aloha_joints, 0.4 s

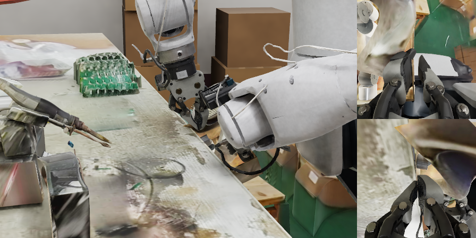R joints -32 -35 -9 -111 141 27 -64, 177 -193 23, -26 5 -96, -96 -7 26, 0. L joints 82 -78 -28 -77 72 -35 -19, 78 -145 -5, -22 -83 -52, -91 -2 42, 3. Camera 357 794 357, -13 -94 -30, -99 14 0
[1.439, -1.364, -0.486, -1.347, 1.257, -0.611, -0.330, 0.02, -0.560, -0.619, -0.155, -1.932, 2.462, 0.477, -1.114, 0.00]

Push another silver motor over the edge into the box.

[1.439, -1.361, -0.484, -1.349, 1.254, -0.608, -0.331, 0.00, -0.538, -0.592, -0.145, -1.980, 2.493, 0.471, -1.148, 0.00]
